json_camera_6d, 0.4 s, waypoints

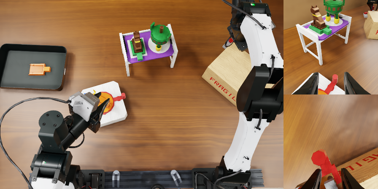R 380 -192 887, 45 15 88, 35 88 -33, 25. L -121 14 733, 57 -64 52, 80 57 -18, 31. Camera 903, 0 -30 -95
{"right": {"position": [0.380, -0.192, 0.887], "rotation": [0.820, -0.458, -0.343, 0.353, 0.876, -0.328], "gripper": 0.025}, "left": {"position": [-0.121, 0.014, 0.733], "rotation": [0.183, -0.517, -0.836, 0.803, 0.570, -0.176], "gripper": 0.031}}

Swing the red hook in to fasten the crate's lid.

{"right": {"position": [0.375, -0.203, 0.865], "rotation": [0.811, -0.442, -0.383, 0.355, 0.892, -0.278], "gripper": 0.025}, "left": {"position": [-0.120, 0.014, 0.733], "rotation": [0.184, -0.518, -0.835, 0.805, 0.567, -0.175], "gripper": 0.030}}
